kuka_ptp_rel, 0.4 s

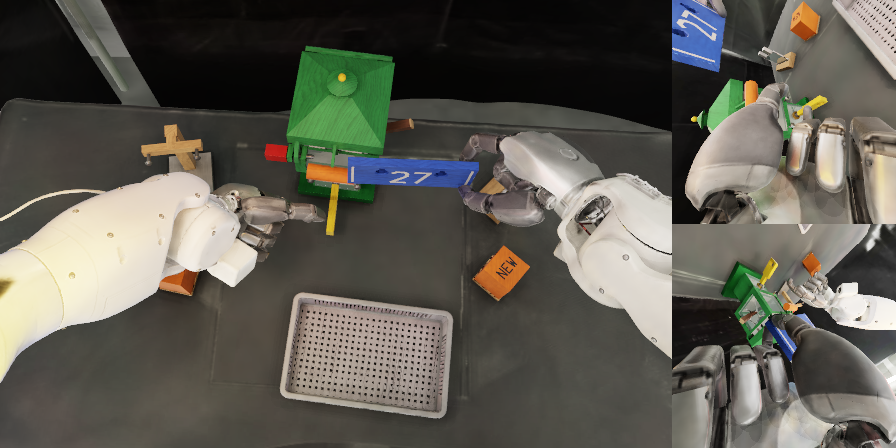R joints 115 -59 -33 101 -57 -5 -9, 517 -138 249, 10 60 -80, -99 12 -4, 8, tips -42 -85 194, -42 -100 193, -25 -77 96, -5 -80 91, 13 -87 82. L joints 113 -26 -54 83 36 -2 -18, 500 50 140, -7 -91 -41, 25 38 -89, 42, tips -48 70 197, -47 121 198, -25 77 98, -4 79 93, 14 85 83. Camera 237 13 950, 30 0 -95, 1 -100 0

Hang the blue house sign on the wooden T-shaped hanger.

R: GRIP(0.0)
L: PTP_REL {A1 16.12, A2 -2.76, A3 -3.65, A4 17.05, A5 -17.75, A6 -12.36, A7 5.36}
L: GRIP(45.0)
